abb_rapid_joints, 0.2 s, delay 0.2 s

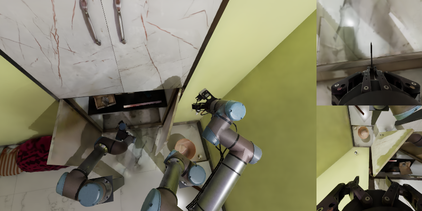R joints 46 -126 110 -95 -70 -41, 380 -366 613, 49 1 -87, -2 100 0, 87. L joints 64 46 20 -164 -87 -18, 606 175 -547, 17 -2 -98, 12 99 0, 17. Camera 75 6 1399, 38 -14 -92, -16 -98 9
T_ROB_R: MoveAbsJ [45.7,-126.1,110.3,-95.5,-70.0,-41.0], vmax, fine, tool0;
T_ROB_R: g_MoveTo 87.3;
T_ROB_L: MoveAbsJ [63.6,45.6,19.5,-164.1,-86.7,-18.3], vmax, fine, tool0;
T_ROB_L: g_MoveTo 16.9;

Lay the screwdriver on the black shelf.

T_ROB_R: g_MoveTo 87.5;
T_ROB_L: MoveAbsJ [63.6,39.2,31.1,-169.2,-86.7,-18.3], vmax, fine, tool0;
T_ROB_L: g_MoveTo 0.0;
